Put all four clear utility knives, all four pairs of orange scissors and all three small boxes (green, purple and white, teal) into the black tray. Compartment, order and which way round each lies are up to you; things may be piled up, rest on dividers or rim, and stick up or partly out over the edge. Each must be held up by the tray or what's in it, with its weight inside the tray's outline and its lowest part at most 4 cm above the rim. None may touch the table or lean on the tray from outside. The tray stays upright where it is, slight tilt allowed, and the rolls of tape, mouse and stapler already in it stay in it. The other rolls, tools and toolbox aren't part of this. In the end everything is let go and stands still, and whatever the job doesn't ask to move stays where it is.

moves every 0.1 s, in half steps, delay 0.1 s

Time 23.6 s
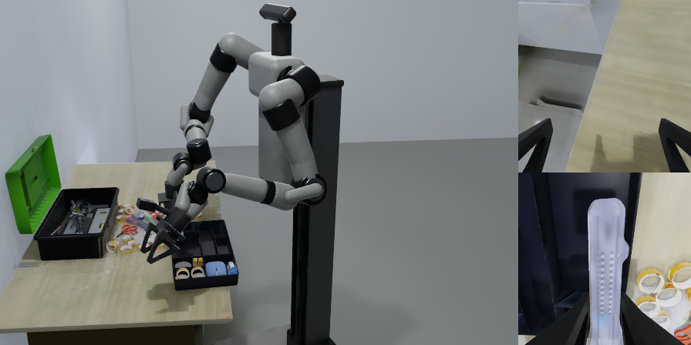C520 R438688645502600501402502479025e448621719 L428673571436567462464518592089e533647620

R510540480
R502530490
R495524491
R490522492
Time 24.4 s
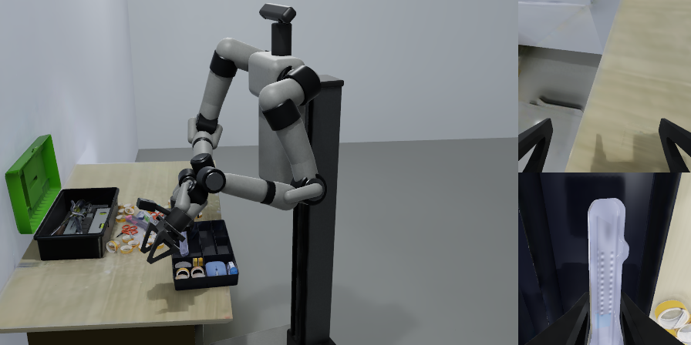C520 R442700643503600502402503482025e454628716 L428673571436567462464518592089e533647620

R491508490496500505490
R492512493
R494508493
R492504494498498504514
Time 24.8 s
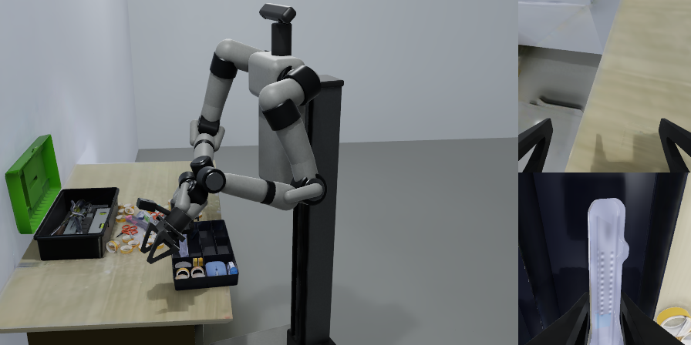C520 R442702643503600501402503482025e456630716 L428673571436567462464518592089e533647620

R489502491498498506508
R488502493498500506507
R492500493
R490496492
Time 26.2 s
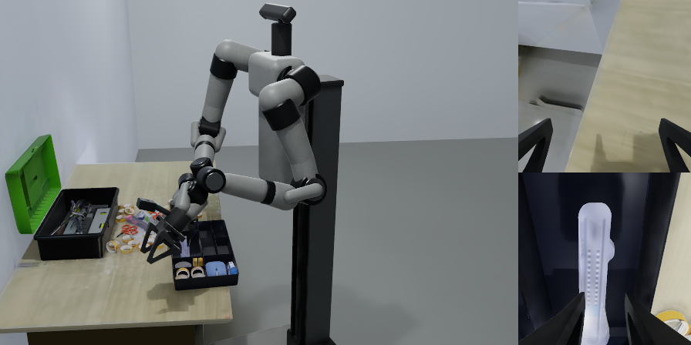C520 R441702642500600500402500480032e455629716 L428673571436567462464518592089e533647620

R498438506500472500500
R493444517500464500500
R498466542503460497500
R501480556503460497500
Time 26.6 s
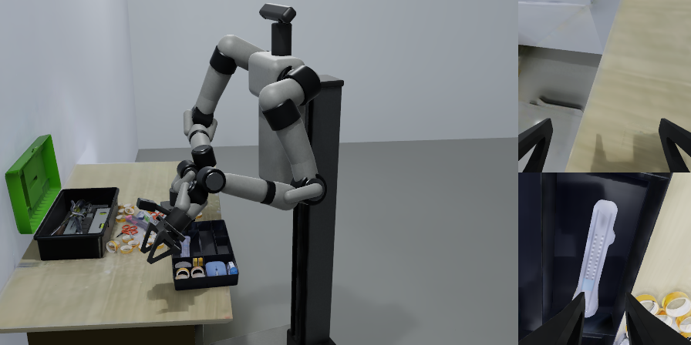C520 R440692642498600498408498461032e450622721 L428673571436567462464518592089e533647620

R499492565503462497535
R500500567503462497535
R499500565503462499522
R498500564502462501500
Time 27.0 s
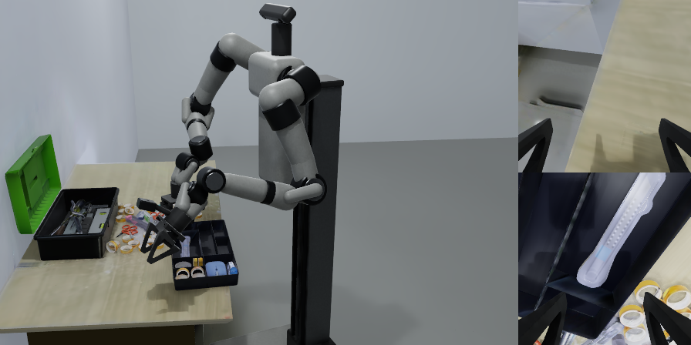C520 R440690653500600499423499436064e447615734 L428673571436567462464518592089e533647620

R498500562503462499500
R498498562503462499500
R496496561503462499500
R498496562503462499500
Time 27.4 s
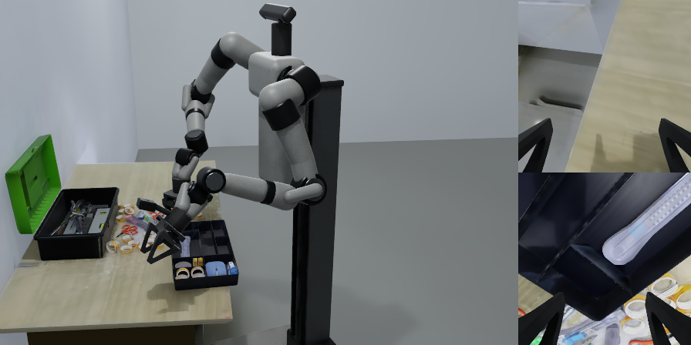C520 R439690665500600499447500415066e447605747 L428673571436567462464518592089e533647620

R498498562502462501500
R499498560500462500500
R497496559500462500500
R493494560502462501500
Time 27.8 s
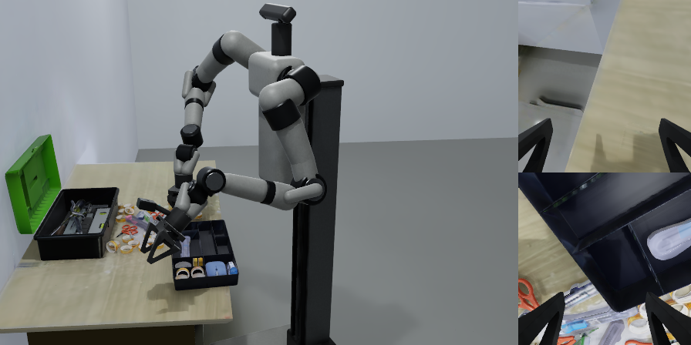C520 R440691675501600499469500405066e448596754 L428673571436567462464518592089e533647620

R493496560504462502500
R493498560502462501500
R491500563502462501500
R491498563501462503500
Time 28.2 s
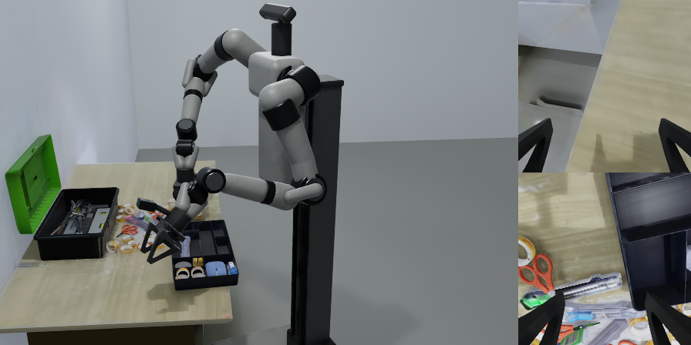C520 R440690686501600499502499400066e450587759 L428673571436567462464518592089e533647620

R492498562501462503500
R495498560502462501500
R492500562504462502500
R493500560502464501500
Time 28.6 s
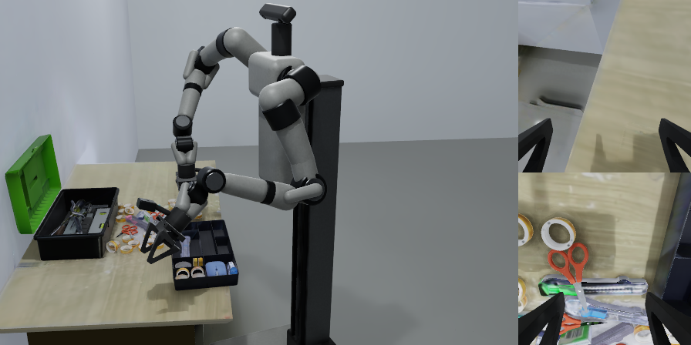C520 R440690696501600499527499404066e451581761 L428673571436567462464518592089e533647620

R495500539502480501500
R495512528502486501500
R497522518502486501500
R500526522502486501500
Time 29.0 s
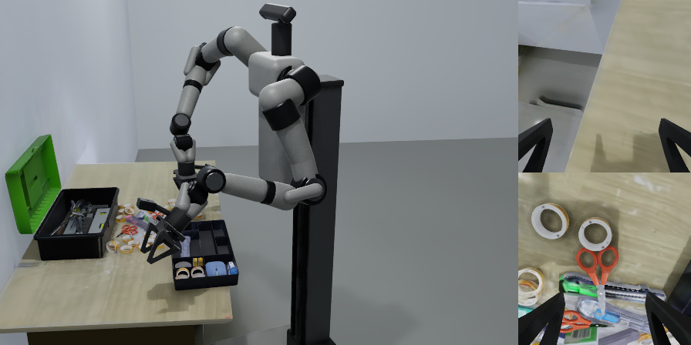C520 R437692705499600501542501409066e452579763 L428673571436567462464518592089e533647620

R506516507498492499500
R507516503
R504516502
R503518499
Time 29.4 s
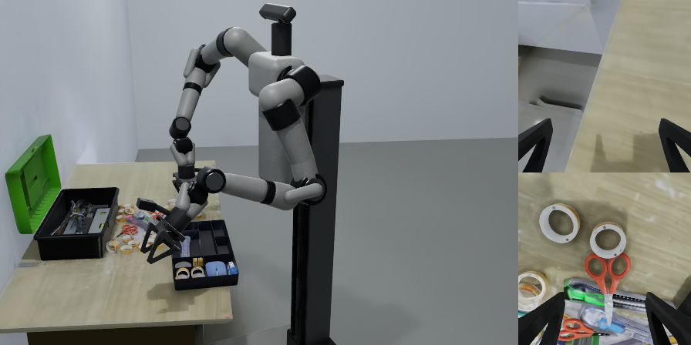C520 R438695706499600500546500411066e452580762 L428673571436567462464518592089e533647620

R503516499
R503512499
R501512498
R499514497
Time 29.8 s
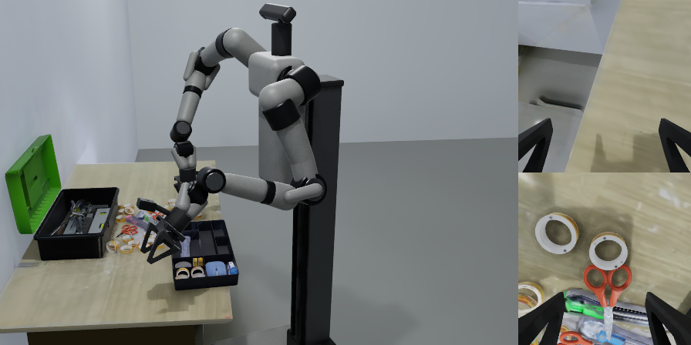C520 R439699706501600501547500411066e451583762 L428673571436567462464518592089e533647620

R499510497
R499504497
R497500497
R496500498
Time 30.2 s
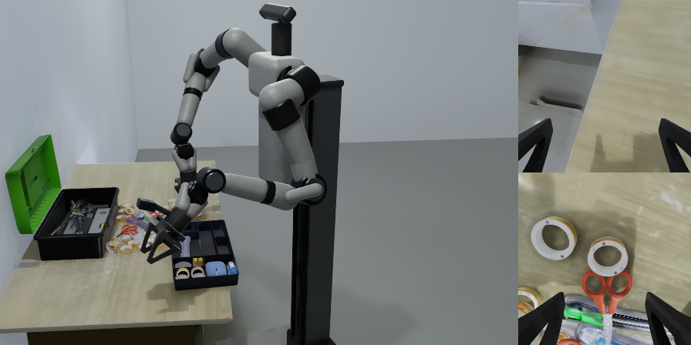C520 R439700706501600500547500411066e451584761 L428673571436567462464518592089e533647620

R496500498
R496500498
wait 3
R498514495
R497528490
R504530491
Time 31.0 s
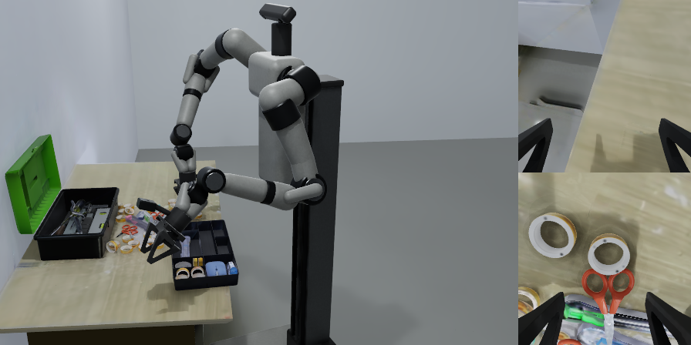C520 R438702706500600501546501411066e451585761 L428673571436567462464518592089e533647620

R507526494
R503518499
R498512499
R499508497
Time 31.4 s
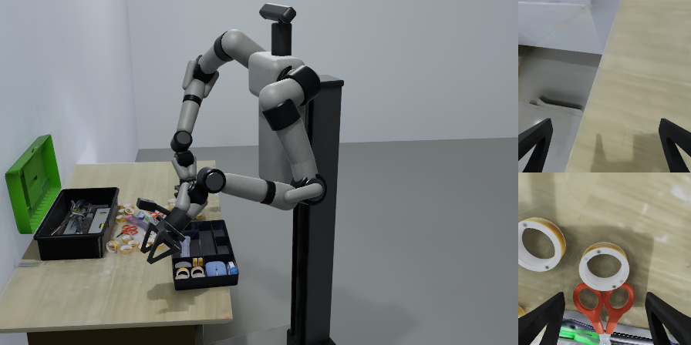C520 R439706705500600501546500411066e450589759 L428673571436567462464518592089e533647620

R499506497
R503506499
R500506500
R500504500502500501460
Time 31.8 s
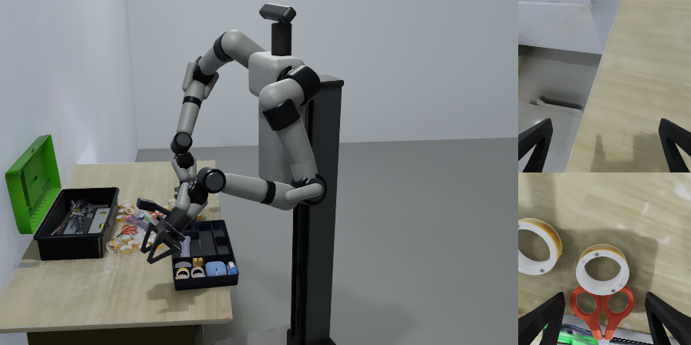C520 R439708705500600500546500411066e450590759 L428673571436567462464518592089e533647620

R500502500502500501460
R502500501501500498460
R501500503501500498460
R501500503502500501460
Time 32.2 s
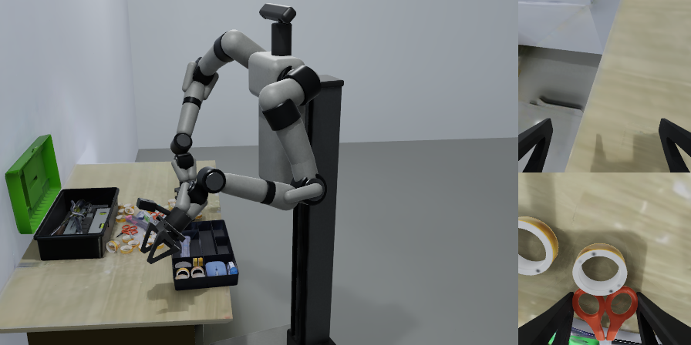C520 R439708704500600500546500411050e450590758 L428673571436567462464518592089e533647620

R500502504502500501460
R503482503
R501464503
R499440497
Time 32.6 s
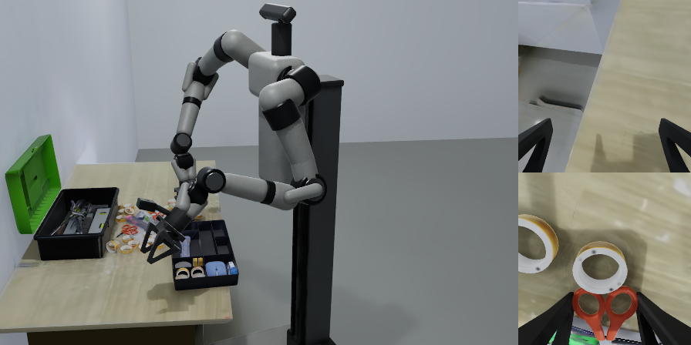C520 R439706703500600499546499411050e450588759 L428673571436567462464518592089e533647620

R496428505
R498424506
R498424506
R500452506
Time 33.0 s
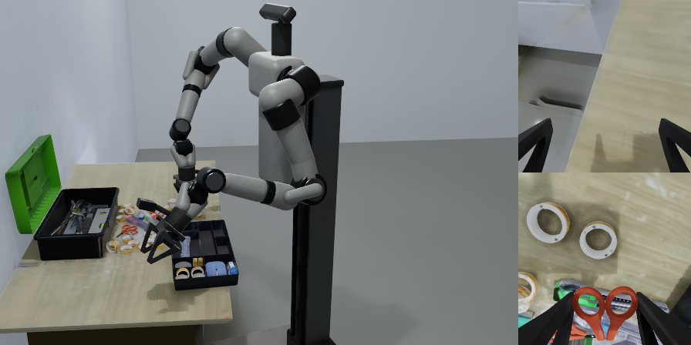C520 R438694703500600499546500411050e451581761 L428673571436567462464518592089e533647620

R500480506
R505496504
R506498502
R505498504
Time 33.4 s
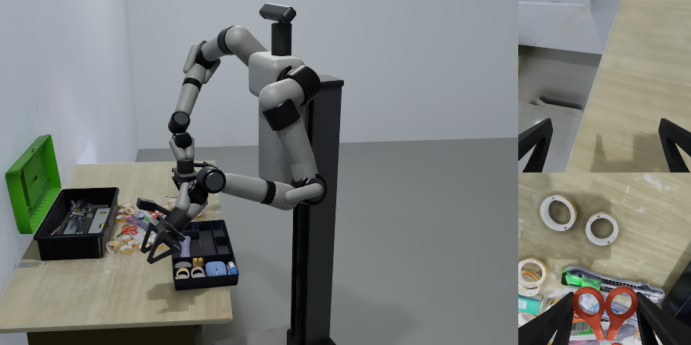C520 R437690704499600500546500411050e452577763 L428673571436567462464518592089e533647620

R506498502
R504498502
hold
hold
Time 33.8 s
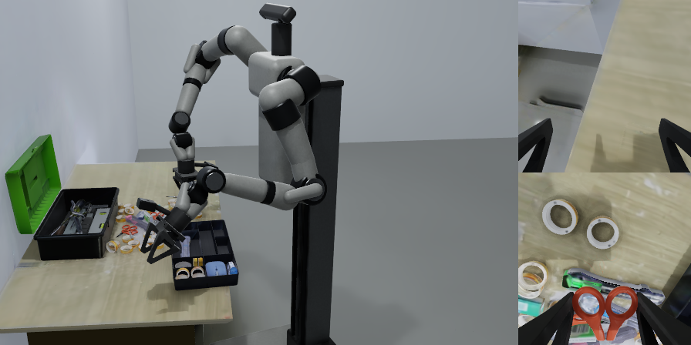C520 R438690704499600500546500411050e452577763 L428673571436567462464518592089e533647620

hold
R504500476500514500490
R505500452500528500490
R504500432497534501490
R508500423496534500490
R505500424497536501490
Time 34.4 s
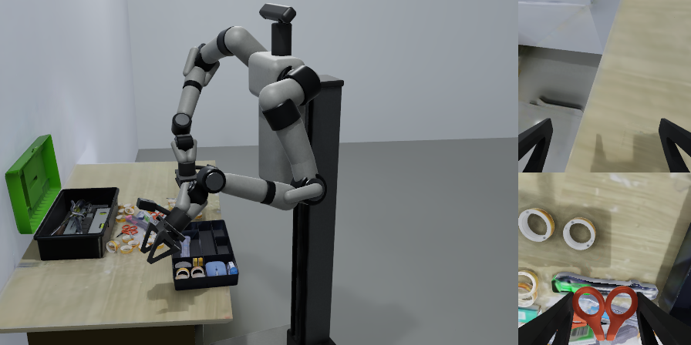C520 R440690697500600502529501404050e451580761 L428673571436567462464518592089e533647620

R506500427498538499490
R509500426498536499490
R509500426497536501490
R509500426497536501490
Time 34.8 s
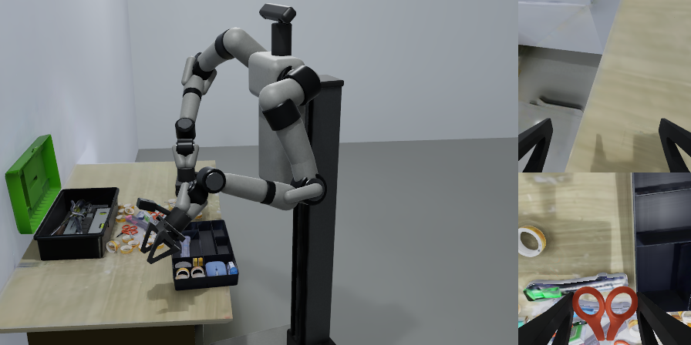C520 R441690682500600502499502400050e448589756 L428673571436567462464518592089e533647620

R510498424498536499490
R508498423498538499490
R510498422496538500490
R511498425496536500490
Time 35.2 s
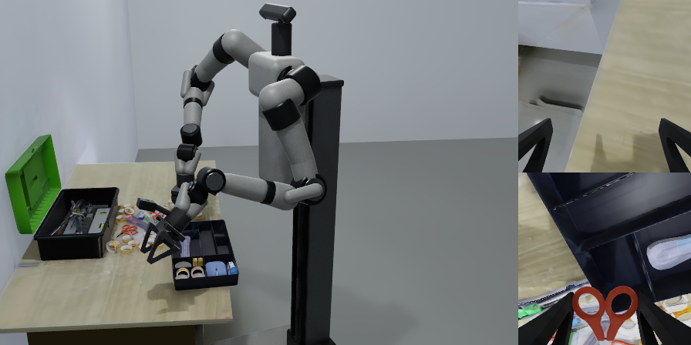C520 R442690669500600502472501404050e447599749 L428673571436567462464518592089e533647620

R511498425498536499490
R505498424497536501490
R503500425497538501490
R504502428499538502490
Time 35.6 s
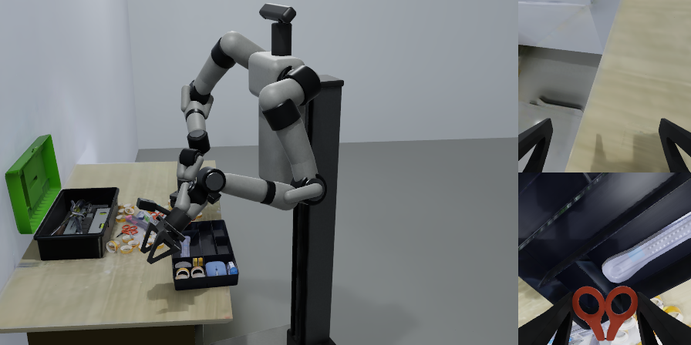C520 R445690656501600501449501414050e446610739 L428673571436567462464518592089e533647620

R504502426499538502490
R505518435497534501490
R505532452497530501490
R500528474499522502490
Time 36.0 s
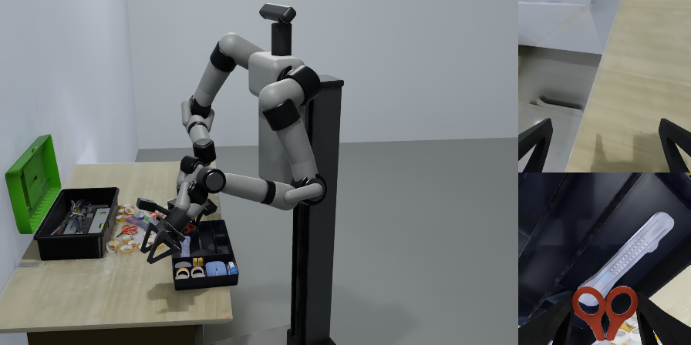C520 R446692645501600501432501427050e448618728 L428673571436567462464518592089e533647620

R497524486498512504490
R490522492498508504490
R492524494498508504490e506508492
R492520494497506503490
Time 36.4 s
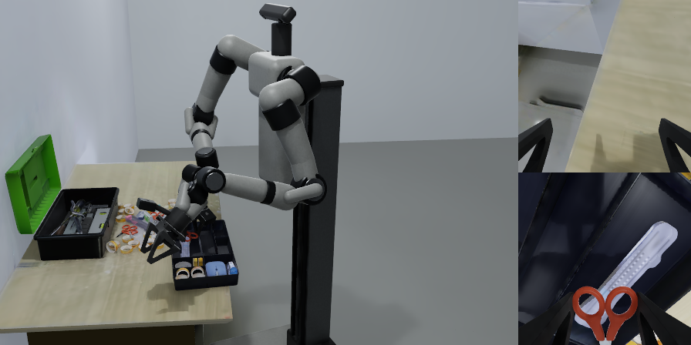C520 R446697644501600501426502433050e450622725 L428673571436567462464518592089e533647620

R493512495
R495512496
R493514497
R493516495
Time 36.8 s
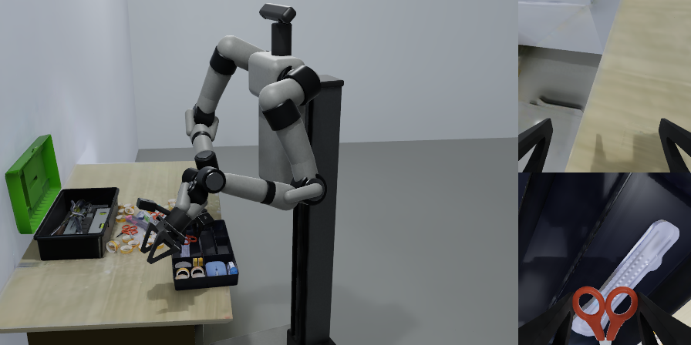C520 R446701644501600501425501434050e451623724 L428673571436567462464518592089e533647620

R496510494
R496508494499502502514
R493506495499502502508
R493504495499502502507
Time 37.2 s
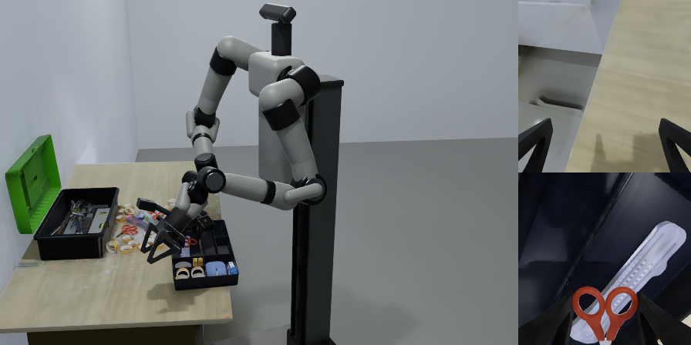C520 R446702644501600501425501434053e452624724 L428673571436567462464518592089e533647620

R495504496
R495502496
R496502494
R496502494
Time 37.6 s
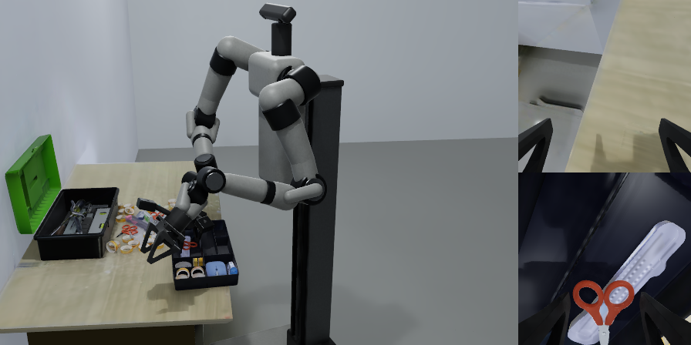C520 R446702644501600501424501435057e452624723 L428673571436567462464518592089e533647620

R496500494
R497500497
hold
hold
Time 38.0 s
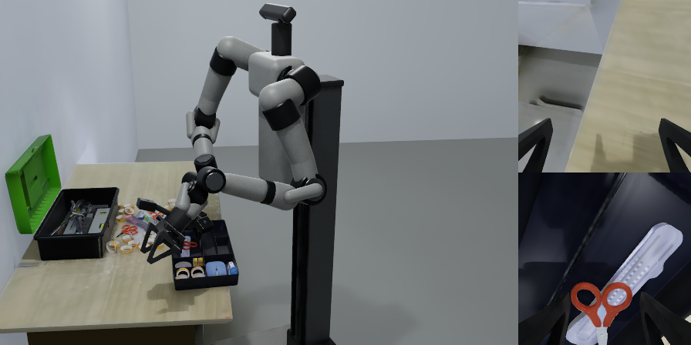C520 R446703643501600501424501435057e452624723 L428673571436567462464518592089e533647620

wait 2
R497466501
R497434503500498500500
R481426514
R465442533499496502500
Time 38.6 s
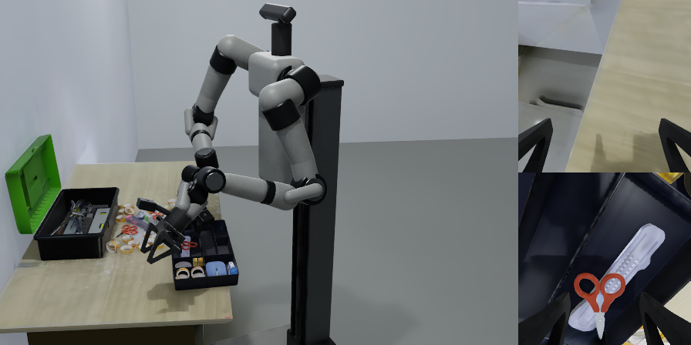C520 R445693641500600498426498433057e449621725 L428673571436567462464518592089e533647620

R457476558504496500481
R451492562504496500481
R450496557503496499490
R453496556e491464548
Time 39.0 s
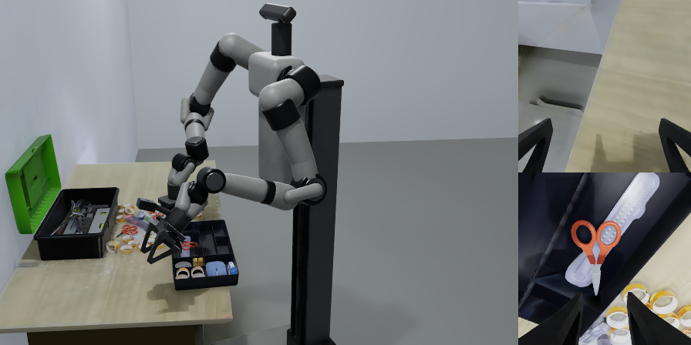C520 R436690652501600500427500432036e446614734 L428673571436567462464518592089e533647620

R451496556e493462544
R449494555502496501500
R448494552
R452496554500496500500
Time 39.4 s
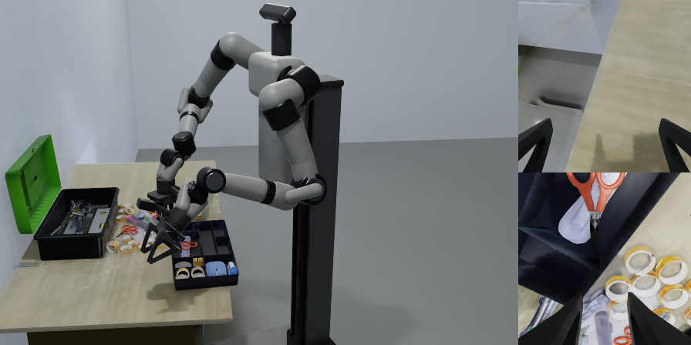C520 R427690661501600500428501431036e446609741 L428673571436567462464518592089e533647620

R452496554
R451496556500496500500
R454496555
R453498556502496501500
